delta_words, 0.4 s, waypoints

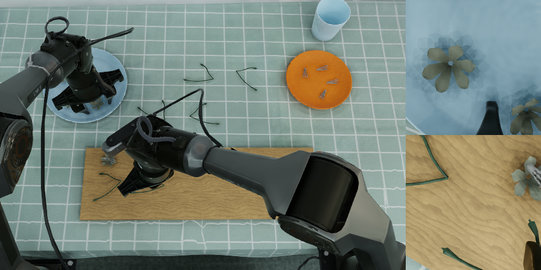R -77 792 198, -6 100 5, 79 1 61, 1. L -214 829 367, 0 100 0, 88 0 48, 43. Camera 847, 2 94 34, 100 -2 0

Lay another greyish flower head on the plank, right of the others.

R left 9 down 29 near 6 tipright 1 close 1 L down 1 near 1 tipaway 0 close 1
